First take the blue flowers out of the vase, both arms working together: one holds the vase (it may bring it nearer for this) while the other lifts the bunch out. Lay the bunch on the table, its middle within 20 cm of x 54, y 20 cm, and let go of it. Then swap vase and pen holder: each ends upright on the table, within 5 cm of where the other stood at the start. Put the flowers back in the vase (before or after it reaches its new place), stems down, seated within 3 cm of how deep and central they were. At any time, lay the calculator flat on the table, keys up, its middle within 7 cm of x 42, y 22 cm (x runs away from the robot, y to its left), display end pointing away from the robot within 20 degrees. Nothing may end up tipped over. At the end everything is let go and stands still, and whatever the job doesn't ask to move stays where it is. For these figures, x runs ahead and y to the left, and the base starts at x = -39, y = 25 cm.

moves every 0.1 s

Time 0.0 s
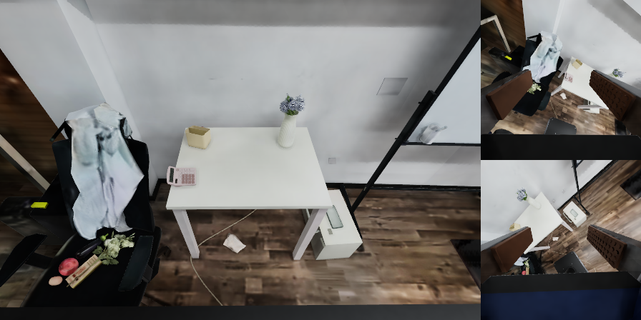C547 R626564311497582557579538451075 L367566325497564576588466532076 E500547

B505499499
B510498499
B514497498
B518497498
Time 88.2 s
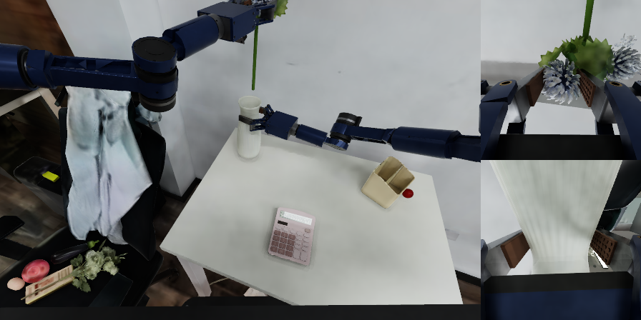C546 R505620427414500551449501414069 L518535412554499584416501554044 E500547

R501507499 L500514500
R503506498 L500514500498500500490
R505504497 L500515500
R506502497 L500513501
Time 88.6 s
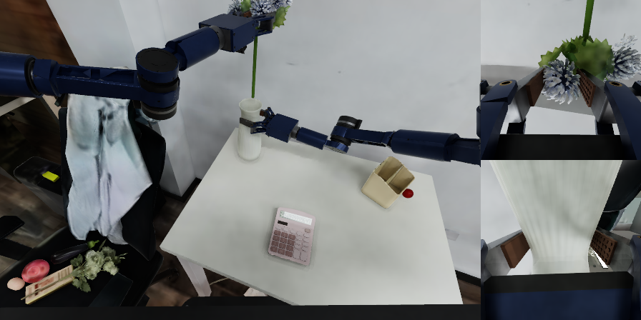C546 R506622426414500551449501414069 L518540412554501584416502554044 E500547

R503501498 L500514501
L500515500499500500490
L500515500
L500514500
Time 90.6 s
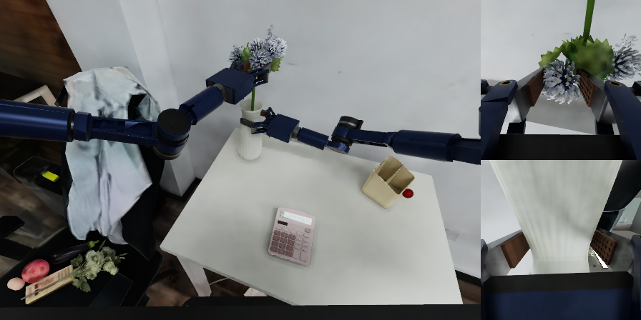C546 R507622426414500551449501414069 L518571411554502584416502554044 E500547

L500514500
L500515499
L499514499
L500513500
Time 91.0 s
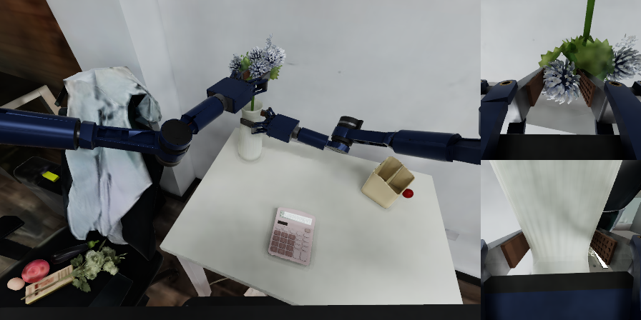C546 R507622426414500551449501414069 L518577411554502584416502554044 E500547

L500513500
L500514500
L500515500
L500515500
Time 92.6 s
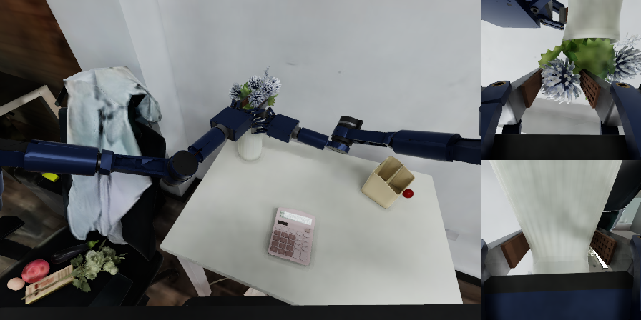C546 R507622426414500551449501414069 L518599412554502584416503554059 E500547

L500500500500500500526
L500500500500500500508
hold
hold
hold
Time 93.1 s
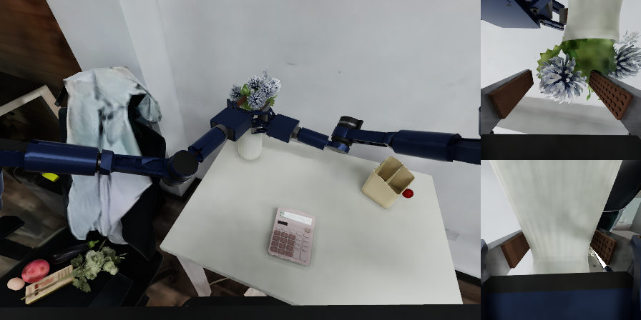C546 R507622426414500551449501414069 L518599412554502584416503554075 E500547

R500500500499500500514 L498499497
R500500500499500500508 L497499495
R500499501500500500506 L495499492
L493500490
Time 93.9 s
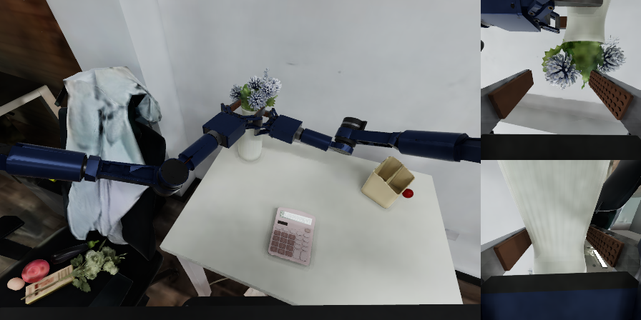C546 R509622424414500551449500414073 L514598404554502584416503554075 E500547

R509500496 L492500489
R508500496 L492500489
R509499495 L493497491
R510500494 L494494493
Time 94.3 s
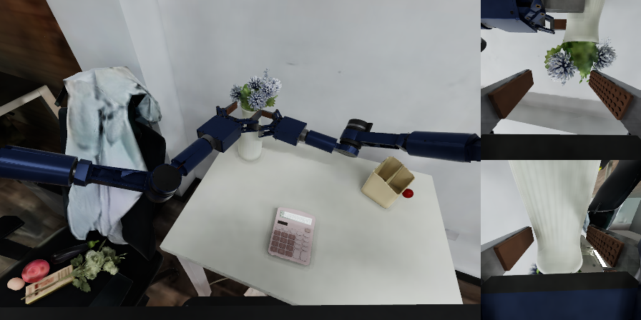C546 R513622422414500551449500414073 L511597399554502584416503554075 E500547

R508500497 L497495495
R507500497 L498494496
R507499496 L498492497
R508500496 L498492498
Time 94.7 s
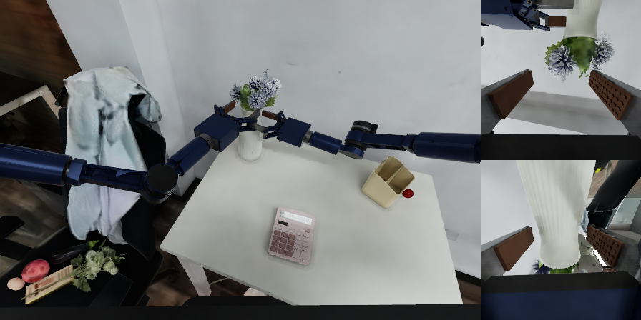C546 R516622420414500551449500414073 L510595398554503584416503554075 E500547

R505500498 L498495499
R505500498 L499498499
R505499497
R506499497
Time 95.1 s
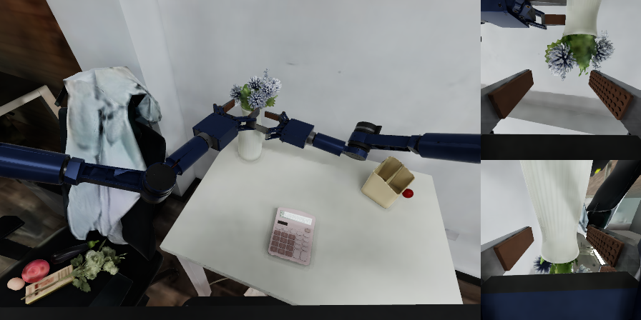C546 R518622419414500551449500414073 L509594397554502584416503554075 E500547

R505500498
R504500498
R504499498
R504498499
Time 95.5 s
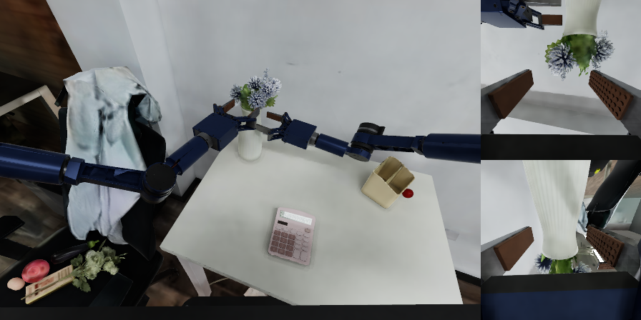C546 R520622418414500551449500414073 L509594397554502584416503554075 E500547

R502497499
R502497499
R502498499
R502499499
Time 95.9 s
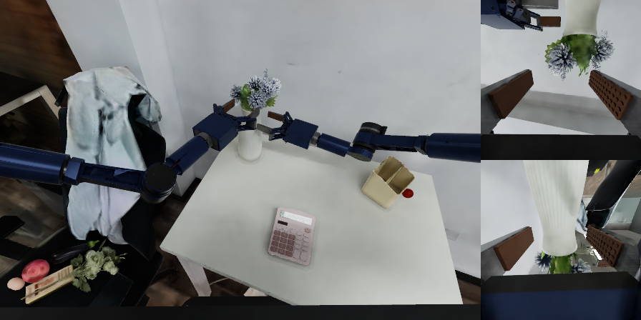C546 R521621417414500551449500414073 L509594397554503584416503554075 E500547

R502498500
R502498500
R502498499
R501499499
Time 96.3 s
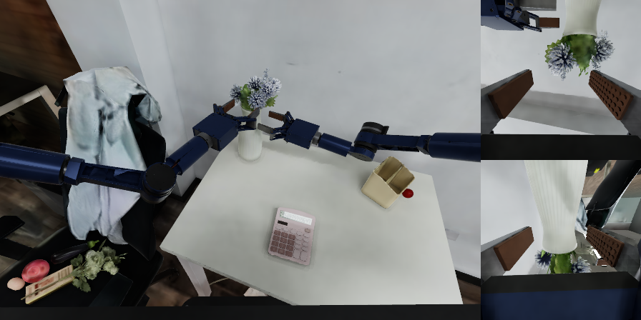C546 R521620417414500551449500414073 L509594397554503584416503554075 E500547

R501499500
R501498500
R501497500
R501497500
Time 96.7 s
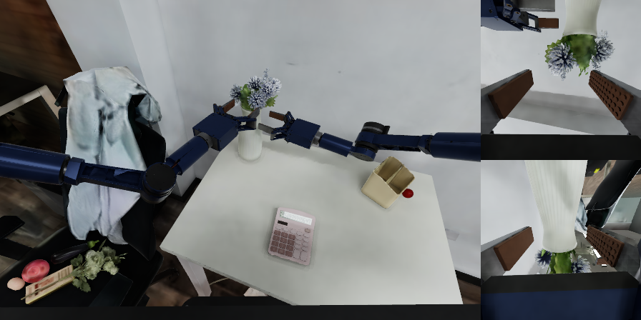C546 R522620416414500551449500414073 L509594397554503584416503554075 E500547

R501497500
R501498500
hold
hold
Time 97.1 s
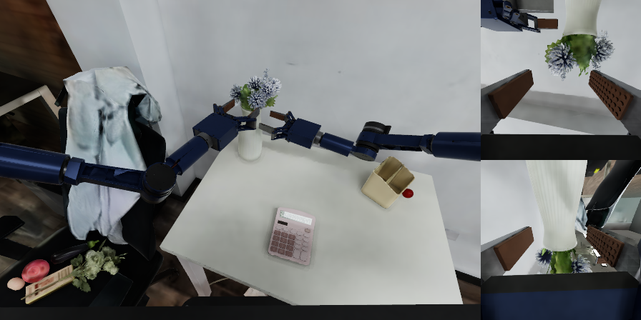C546 R522620416414501551449500414073 L509594397554503584416503554075 E500547

hold
hold
hold
hold
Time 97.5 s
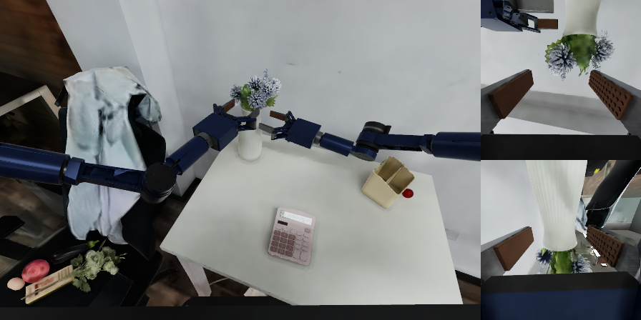C546 R522620416414500551449500414073 L509594397554503584416503554075 E500547

hold
hold
hold
hold
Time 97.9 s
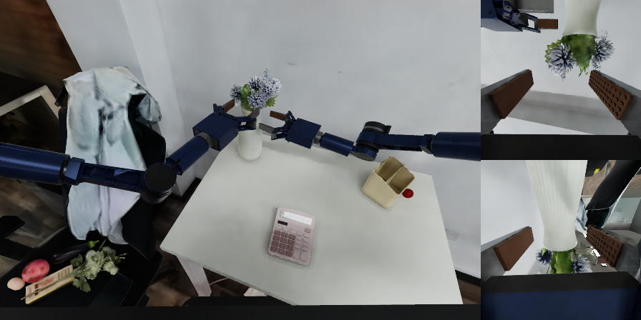C546 R522620416414500551449500414073 L509594397554503584416503554075 E500547

hold
hold
hold
hold
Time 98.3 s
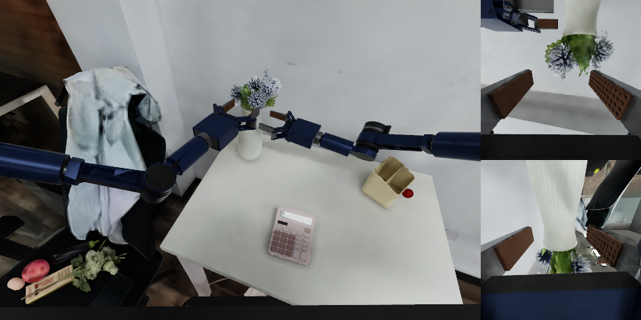C546 R522620416414500551449500414073 L509594397554503584416503554075 E500547

done
